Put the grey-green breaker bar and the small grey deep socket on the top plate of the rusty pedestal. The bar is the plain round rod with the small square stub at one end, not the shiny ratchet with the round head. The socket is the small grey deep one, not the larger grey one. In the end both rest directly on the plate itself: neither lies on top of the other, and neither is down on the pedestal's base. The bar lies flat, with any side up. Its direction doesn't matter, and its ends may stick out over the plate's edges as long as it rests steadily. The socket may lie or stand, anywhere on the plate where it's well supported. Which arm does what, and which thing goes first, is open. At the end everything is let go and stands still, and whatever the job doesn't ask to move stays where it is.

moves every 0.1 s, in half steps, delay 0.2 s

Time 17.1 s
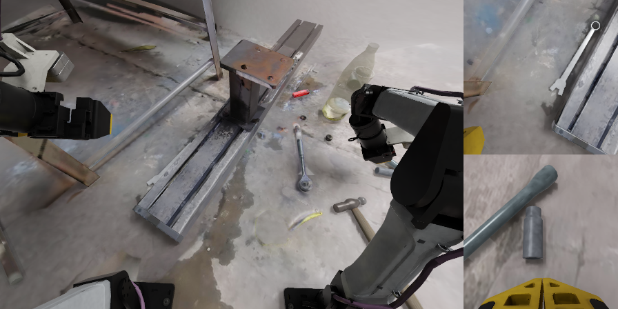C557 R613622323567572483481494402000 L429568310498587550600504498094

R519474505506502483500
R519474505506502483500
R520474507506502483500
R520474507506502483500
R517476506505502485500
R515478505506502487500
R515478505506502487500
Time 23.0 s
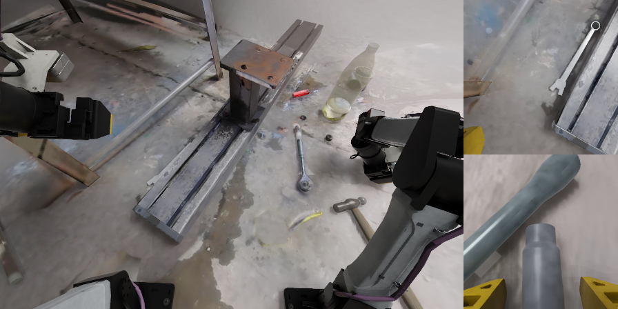C557 R627642322571568483478498403049 L429568310498587550600504498094

R510498498
R510498498
R510498498499500496460
R508498499499500496460
R506498498499500498469
R504500499499500498478
R503500497499500498478
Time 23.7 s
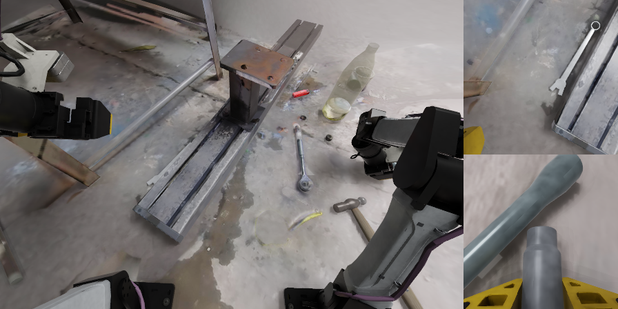C557 R628642322571568483478499402023 L429568310498587550600504498094

R503500497499500498478
R495472487
R486446480
R459396477500480500490
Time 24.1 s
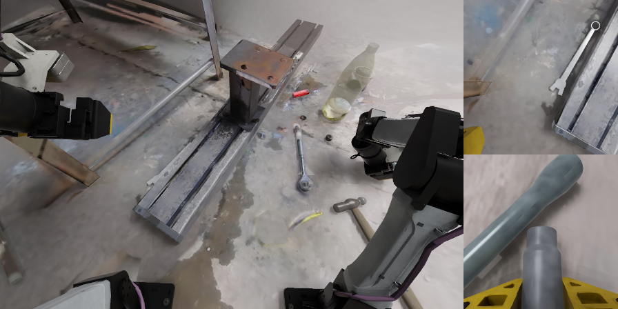C557 R628642322572568483478499402023 L429568310498587550600504498094

R437348481504460499490
R417314506509432496490
R401308538516412496490
R386332561514398497490
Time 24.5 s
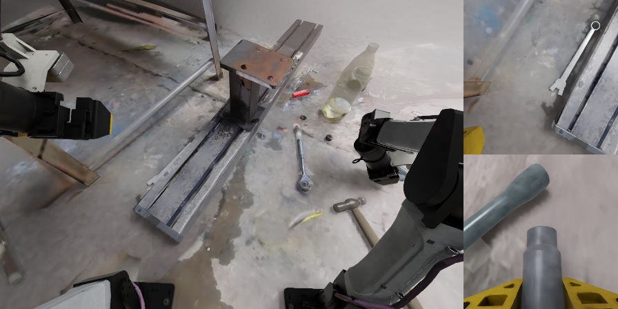C557 R622633315571569487487494401023 L429568310498587550600504498094

R379356570510394498490
R372372579508390499490
R365376584508390499490
R361376584510388498490
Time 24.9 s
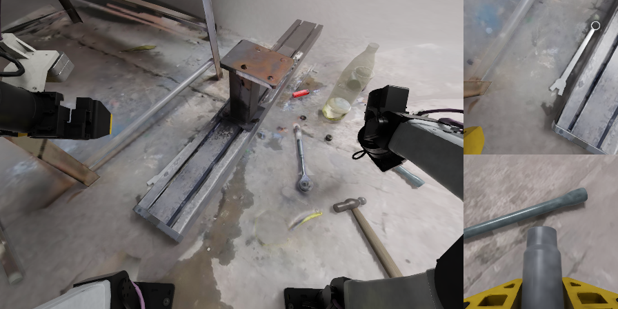C557 R605608321569569523534498406023 L429568310498587550600504498094

R356370583513388499490
R353356585517386500490
R348344584520386501490
R342340578522384502490
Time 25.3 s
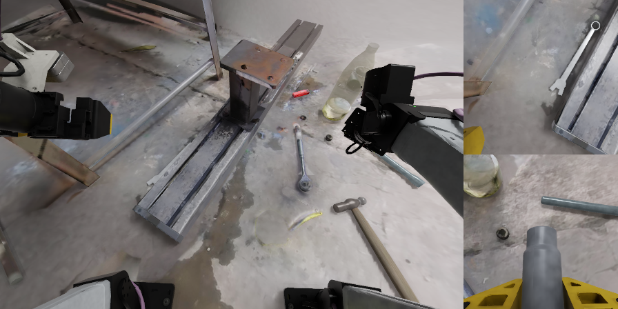C557 R586597331546572552577498436023 L429568310498587550600504498094

R337342572520384503490
R332358569517382504490
R326376565512382504490
R316394556510384505490
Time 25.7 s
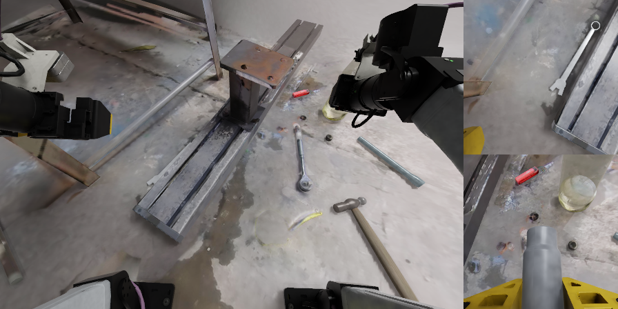C557 R565577343512569572599501483023 L429568310498587550600504498094

R310402548511386506490
R303418540512416508490
R302432536512446508490
R328456521509470507490
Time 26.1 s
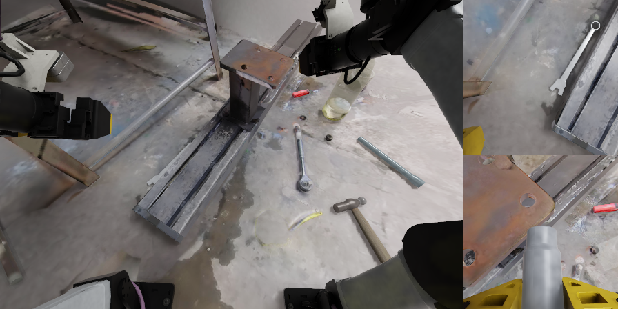C557 R542565357474569568594502533023 L429568310498587550600504498094

R363466518509484507490
R432468511510498509490
R474460510510504509490
R494450507513504510490
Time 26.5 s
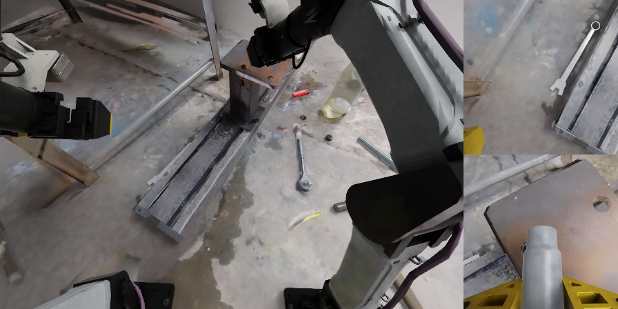C557 R514564361461570560585502553023 L429568310498587550600504498094

R493446505515502511490
R491446505515500511490
R491448505515498511490
R489448504515498511490
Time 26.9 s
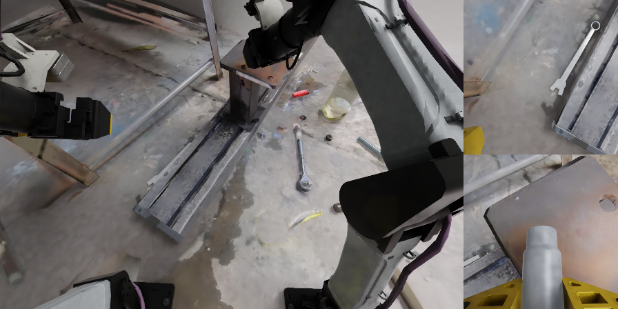C557 R513565362463571560586502550023 L429568310498587550600504498094

R489448504515498511490
R490448506515498511490
R490448506515498511490
R490448506515498511490
R490448506515498511490
R490446506517498511490
R489452504514498509490
R491462504512498508490
R491464504512498508490
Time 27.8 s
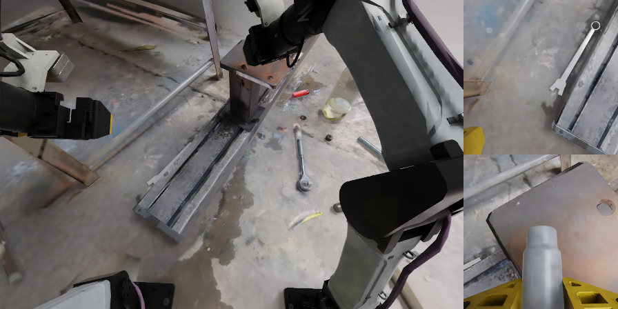C557 R513563362463569561587503550023 L429568310498587550600504498094

R490466502511498506490
R493466503511496506490
R493466503511496506490
R493466503511496506490
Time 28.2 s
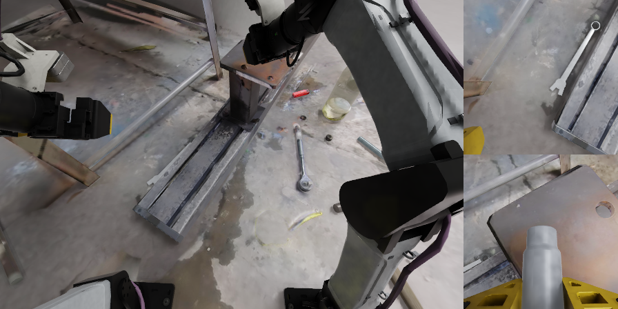C557 R513563362462569562587503550023 L429568310498587550600504498094

R493470503511496506490
R492470501511496506490
R493472503511498506490
R493472503508498505490
R492472501508498505490
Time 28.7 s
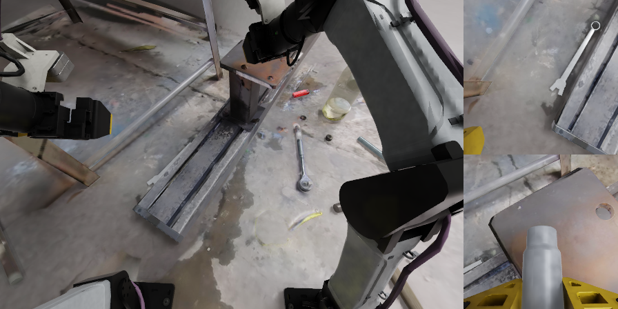C557 R513562362462568562587503550023 L429568310498587550600504498094

R492472501508498505490
R494476500508498505490
R494478500508498505490
R494478500508498505490
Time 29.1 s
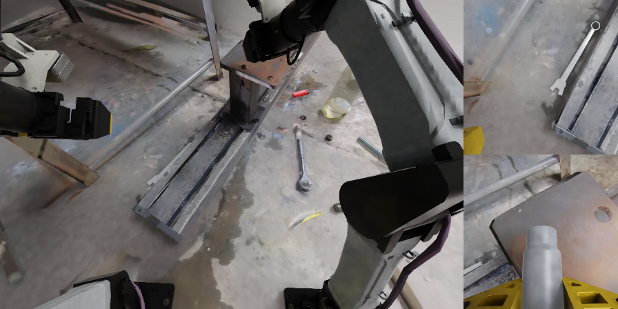C557 R513562362462568563587503550023 L429568310498587550600504498094

R477482519508498505490
R461486539508498505490
R451496555508498505490
R448516554
R459520527
R466522513
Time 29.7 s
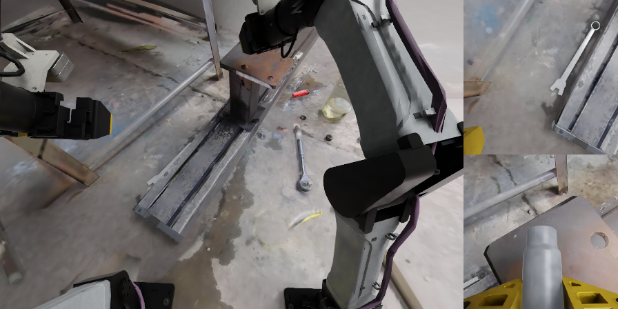C557 R510561370461564566587502549023 L429568310498587550600504498094

R475518508
R481504505
R481508505
R480490503510498505490
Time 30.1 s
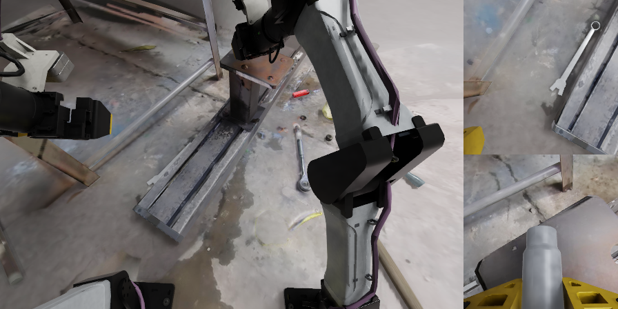C557 R507568373462568563587503549023 L429568310498587550600504498094

R481482501512498504490
R482488498510498503490
R483494496508498503490
R484498493505498502490
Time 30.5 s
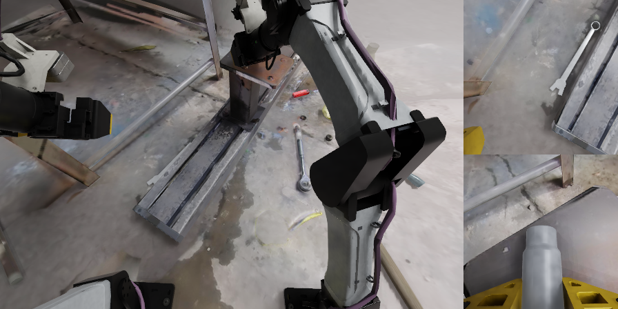C557 R506572375462567563587503549023 L429568310498587550600504498094

R484504491
R484504491
R486510491
R485516489
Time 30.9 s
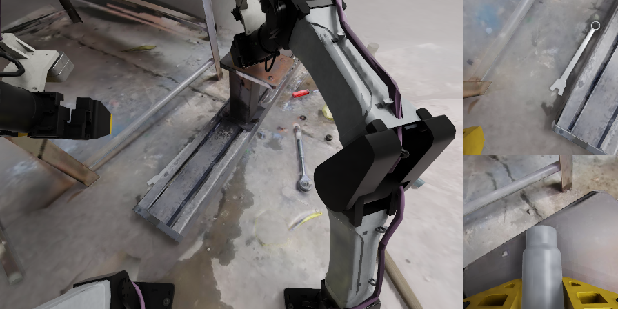C557 R506572375461565565587502549023 L429568310498587550600504498094

R487514488
R487514488
R487514488
R486514486
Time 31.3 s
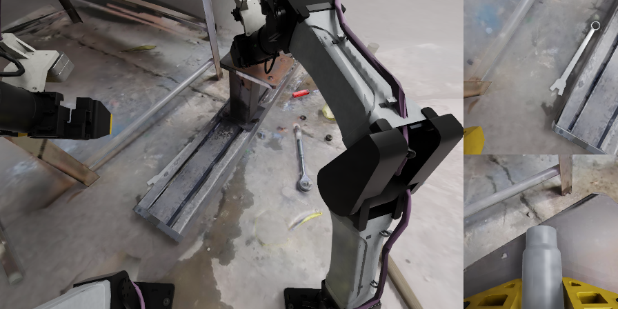C557 R506572376461564567587502549023 L429568310498587550600504498094

R486514486
R486514486
R486514486
R486514486
R486514486
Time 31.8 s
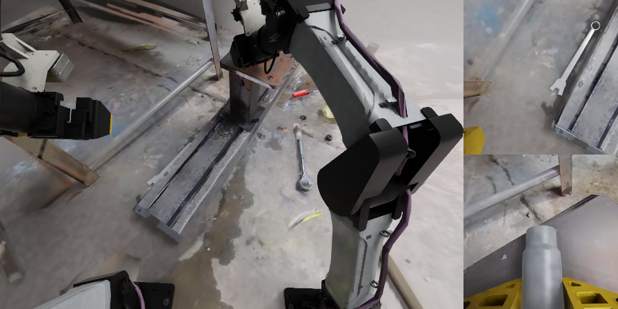C557 R506572376461563567587502549023 L429568310498587550600504498094

R486514486
R486514486
R486514486
R488514485
R486514486
R486514486
R486514486
R486514486
R486514486
R488514485496496500490
R488512485494496500490
R491512487494496500490
R489512487494496500490
R491512487494496500490
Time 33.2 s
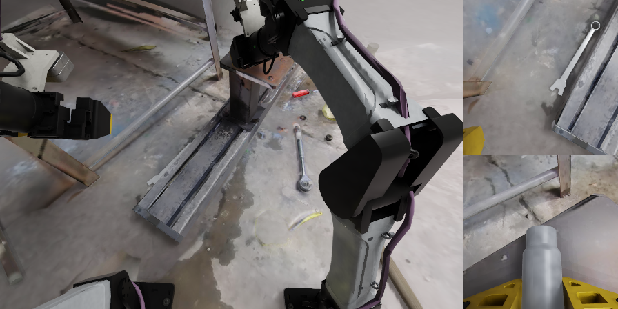C557 R506572376462563568587501548023 L429568310498587550600504498094

R489512487494496500490
R488512485494496500490
R489512487494496500536
R491512487494496500536
R491512487494496500528
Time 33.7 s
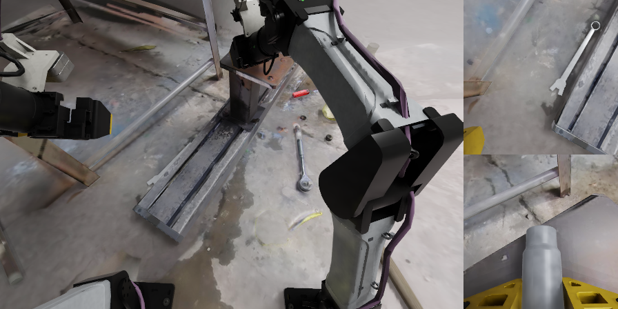C557 R505572376462563568588501548026 L429568310498587550600504498094

R503512490493498498500
R505512492493498498500
R505514492493498498500
R505512492493498498500
R505514492493498498500
R505512492493498498500
R505514492493498498500
R505512492493498498500
R505514492493498498500
R505512492493498498500
R505512492493498498500
R503514492493498498500
R505512492493498498500
R505512492493498498500
R505512492493498498500
R503514492493498498500
R505514492493498498500
R505512492493498498500
R505512492493498498500
R505512492493498498500
R503512492493498498500
R505512492493498498500
R503512492493498498500
R503512492493500498500
R503512492493500498500
R503512492493498498500
R503512492493498498500
R503512492493498498500
R503512492493500498500
R503512492493500498500
R503512492493498498500
R503512492493498498500
R503512492493498498500
R503512492493498498500
R511486479493500498500
R518460469494500500500
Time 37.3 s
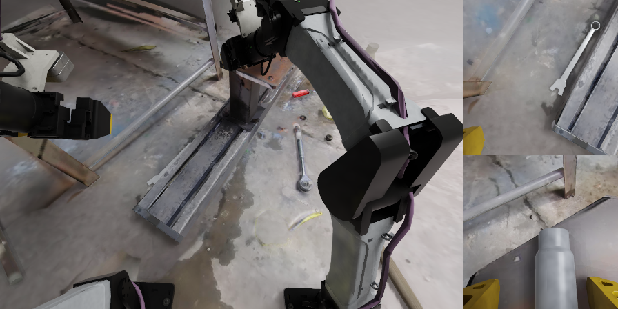C557 R503572375460562567587502550057 L429568310498587550600504498094

R539422435
R555386408
R581386377507500502500
R602392358513500501500
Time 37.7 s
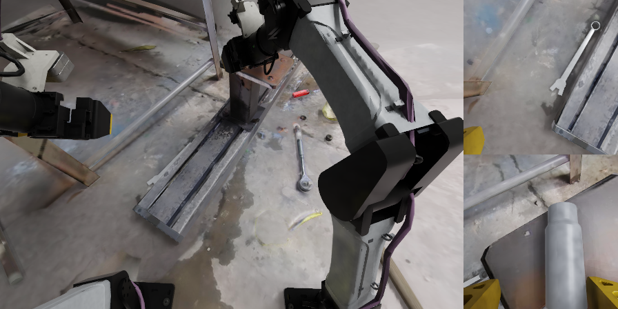C557 R505571369460569561586505551057 L429568310498587550600504498094

R627442374515498501500
R638484408515496501500
R647526452515492499500
R647544482516490498500
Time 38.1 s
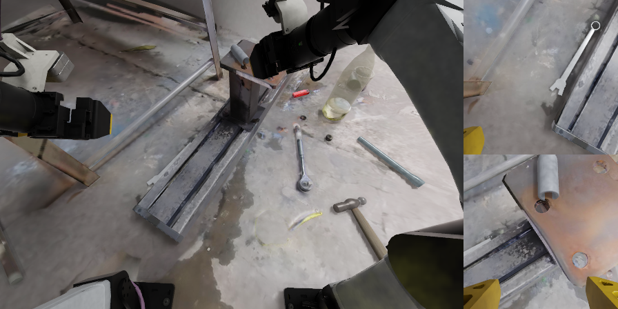C557 R523561345461570560587506549057 L429568310498587550600504498094

R644546496520486497500
R642542501524484495500
R639534504528480494500
R640536506527480492500
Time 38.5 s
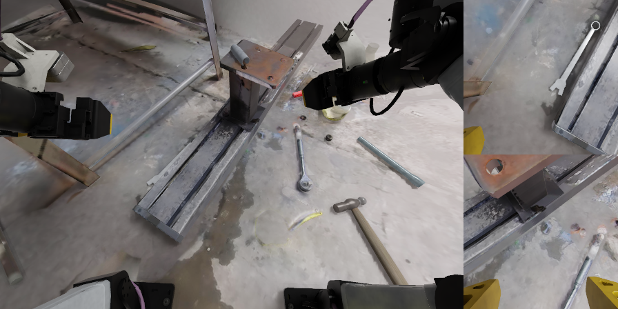C557 R550574337462574556589511545057 L429568310498587550600504498094

R643552509522478491500
R645570508517480494500
R647576503514480492500
R646570501516482492500
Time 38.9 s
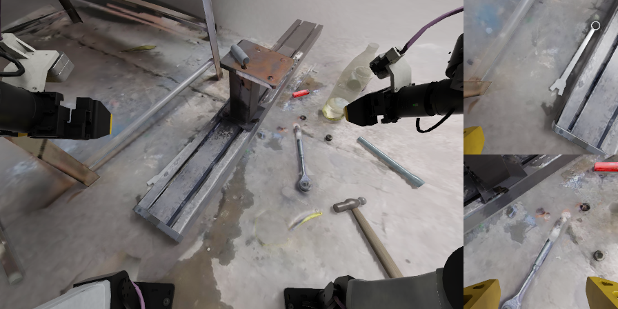C557 R576583336462571559588508547057 L429568310498587550600504498094

R646562500519482488500
R645564498519482488500
R641574493515482490500
R639586487512484491500
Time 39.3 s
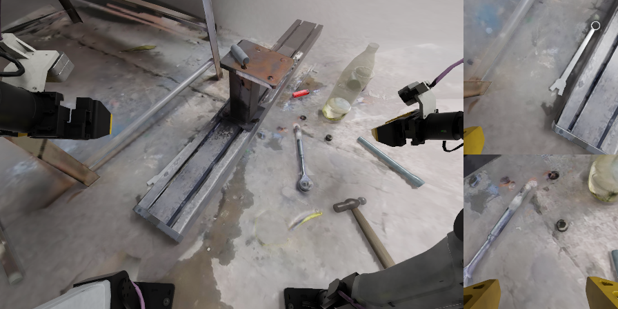C557 R601599334460572557586508550057 L429568310498587550600504498094

R631596477510486492500
R624602471510488492500
R599588474510490494500
R578572479510490494500
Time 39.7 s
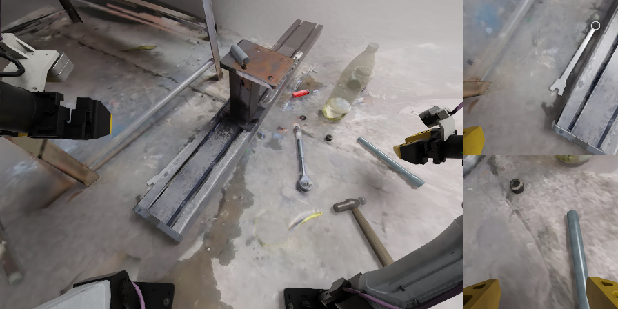C557 R624616331460572557585506553057 L429568310498587550600504498094

R539536491509492496500
R517508500509494496500
R504492505507494497500
R503488507508496499500
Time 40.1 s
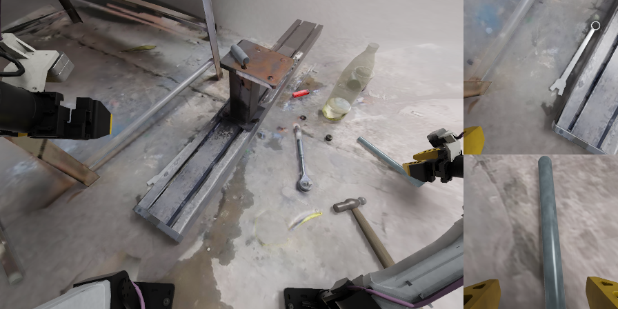C557 R637628326460572557584504554057 L429568310498587550600504498094

R503490507508498499500
R503494507506498500500
R503496507506498500500
R502496506506498500500
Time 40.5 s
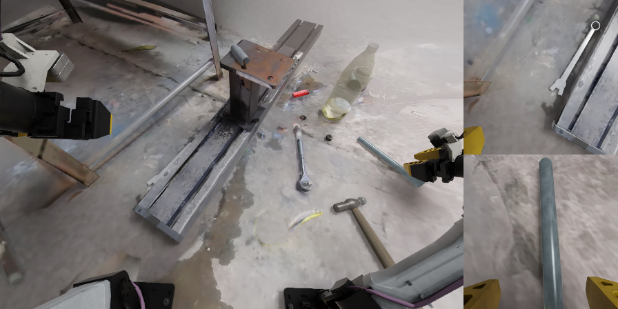C557 R637628326459571557583503556057 L429568310498587550600504498094

R503496507506498500500
R503496507506498500500
R503496507
R503496507
R503496507
R503496507
R502498506
hold
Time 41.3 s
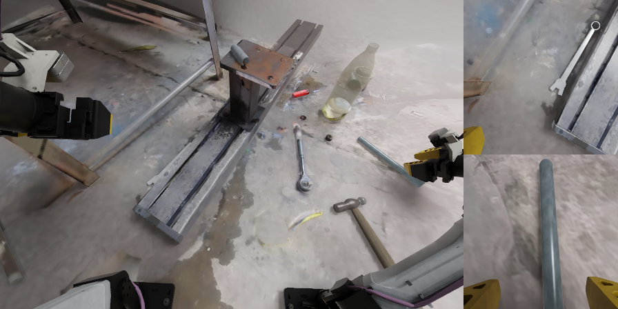C557 R637627326459571558583502556057 L429568310498587550600504498094

hold
hold
R500504500
hold
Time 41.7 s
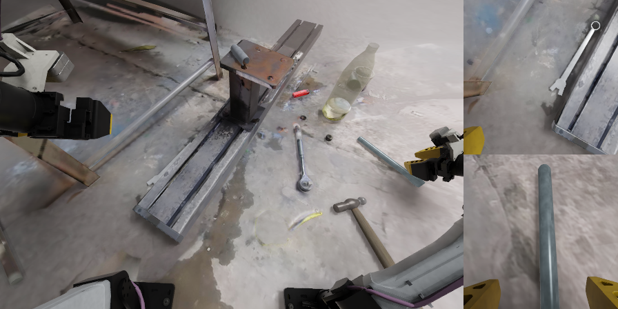C557 R637627327459570559583501556057 L429568310498587550600504498094

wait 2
R497526514503502503500
R494544524506502504500
R490560530507502506500
R488560530505502507500
R491540527
R496528523
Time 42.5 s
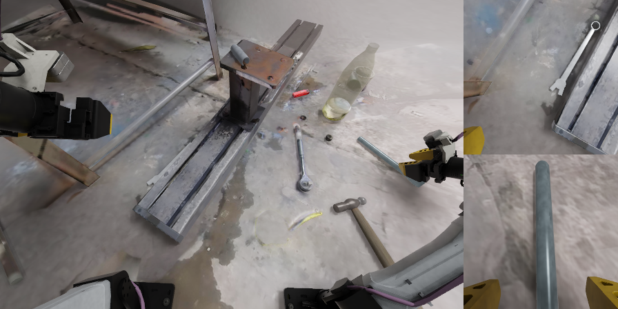C557 R636632329458568560583501556057 L429568310498587550600504498094

R496522519
R495526515
R492526512
R489526511
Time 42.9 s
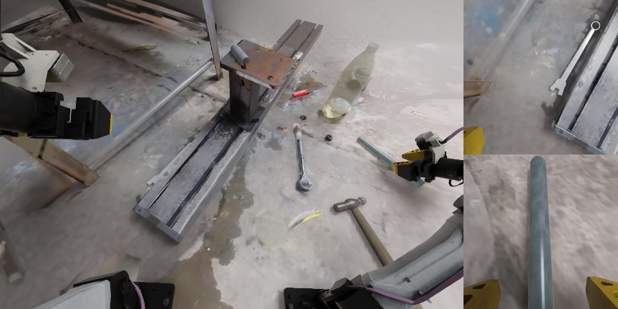C557 R636636331458566562583500556057 L429568310498587550600504498094

R491526510
R491524510
R491524510
R490524508
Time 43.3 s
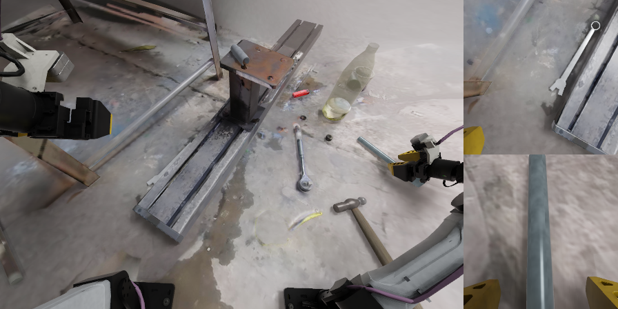C557 R635639332458566562583500556057 L429568310498587550600504498094

R490520508
R491516505
R493512505
R493510503
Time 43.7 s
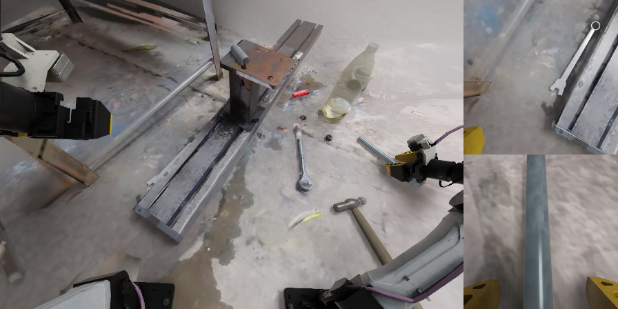C557 R635641333458566562583500556057 L429568310498587550600504498094

R493508503
R493510503
R493510503
R493510503
R493508503
R493510503
R493510503
R493510503
R493510503
R493510503
R493508503
R494506502
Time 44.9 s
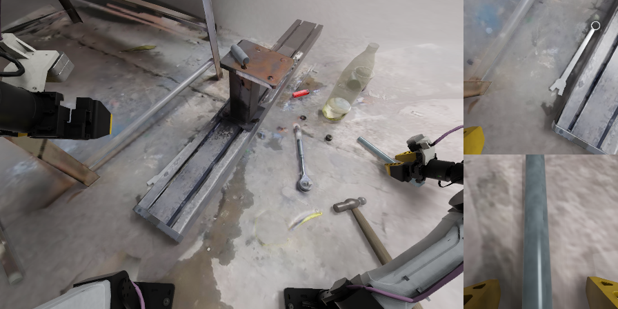C557 R635641333458566562583500556057 L429568310498587550600504498094

hold
hold
hold
hold
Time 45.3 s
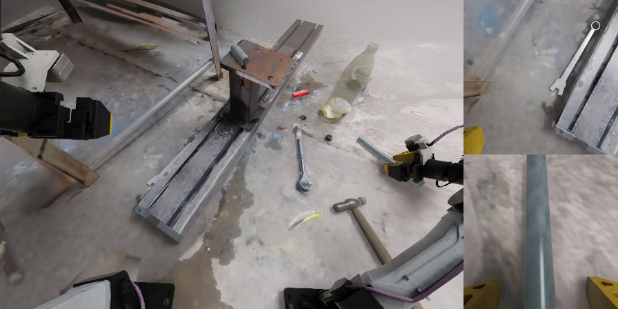C557 R634642334458566562583501556057 L429568310498587550600504498094

R499502498500500500460
R499502498500500500460
R499502498497500499461
R501502497497500499481
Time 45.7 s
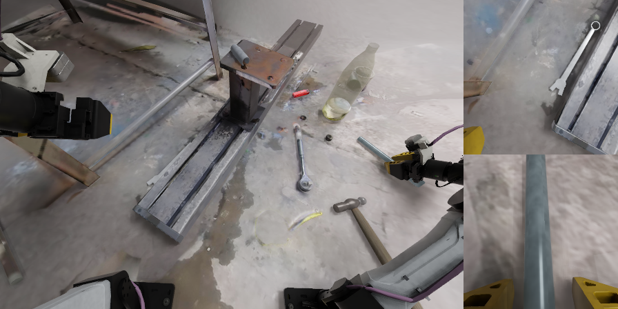C557 R634642334457566562583501556029 L429568310498587550600504498094

R501502497497500499483
R501502497497500499483
R501502497497500499483
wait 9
R498490494
R494478490
R487456484
R481434477
R467402474
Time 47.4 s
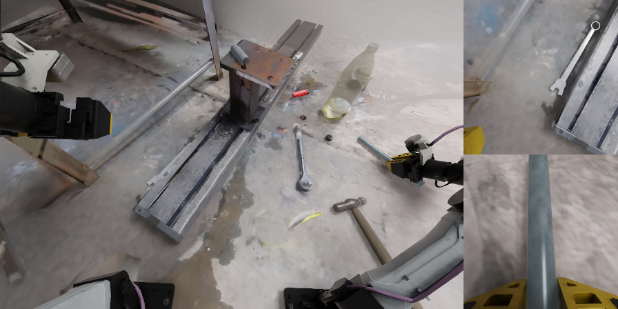C557 R634642334457565562583501556018 L429568310498587550600504498094

R462368478504502499490
R450330492512502498490
R440296510523502498490
R428278530530502499490
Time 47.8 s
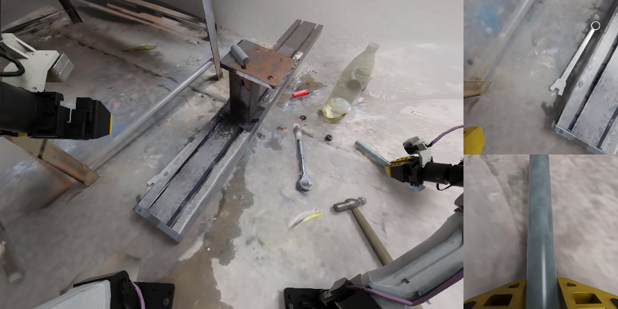C557 R628639328456570556583509555018 L429568310498587550600504498094

R417280536530502501490
R407292542530504506490
R401302543530504510490
R398308546529504514490
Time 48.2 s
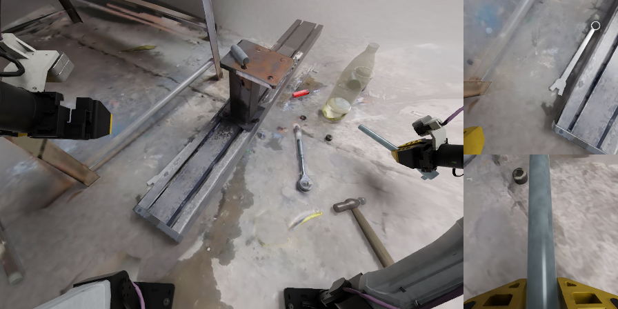C557 R619617330458570558584505555018 L429568310498587550600504498094

R397306549531504514490
R397302550533504513490
R398292552536504510490
R398282552540502508490
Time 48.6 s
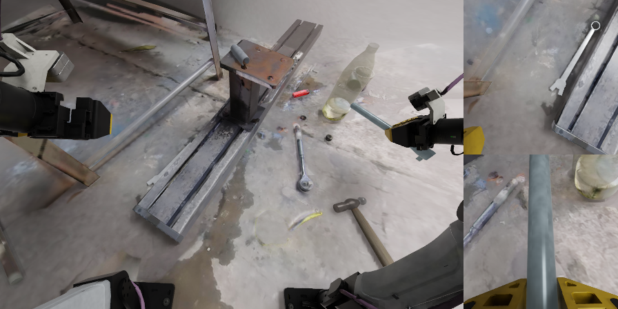C557 R604600336457569558585508552018 L429568310498587550600504498094

R397278550541502506490
R390286547541502506490
R384296545539504506490
R375314542536504505490
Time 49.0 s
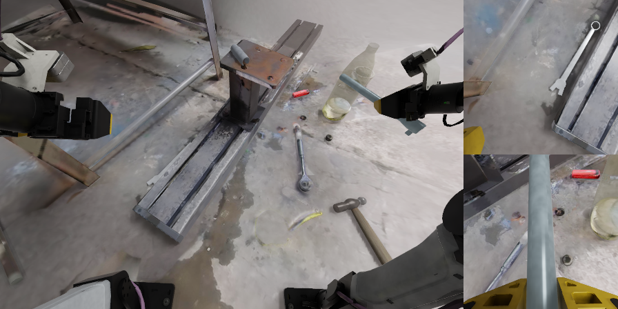C557 R589582344455565562585510551018 L429568310498587550600504498094

R374320545538504505490
R370334546541504501490
R368340547545506500490
R365356546547506499490
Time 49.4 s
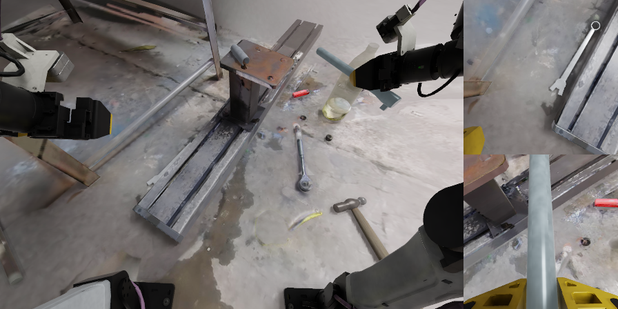C557 R569569351453564561585515550018 L429568310498587550600504498094

R364362548549506498490
R390372543549506500490
R416378539550506502490
R462380530548506503490
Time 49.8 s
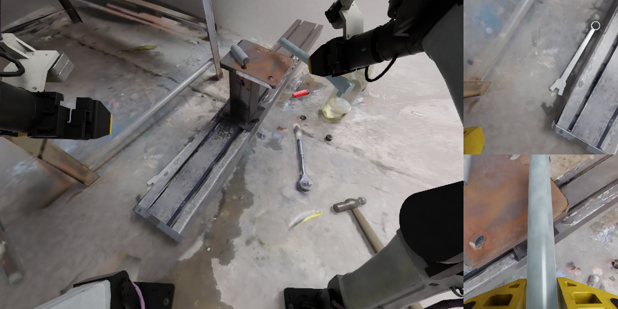C557 R545567356454565560585514550018 L429568310498587550600504498094

R492382524548506503490
R509382522548504503490
R506380521549502505490
R503380518549498505490
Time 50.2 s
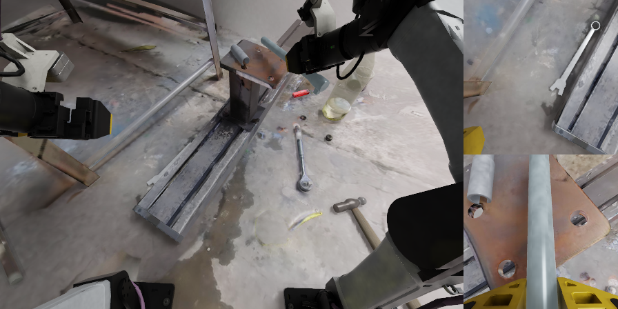C557 R536567358456566561586513549018 L429568310498587550600504498094

R500380517549498505490
R500380517549498505490
R500380517549498505490
R500380517549496505490
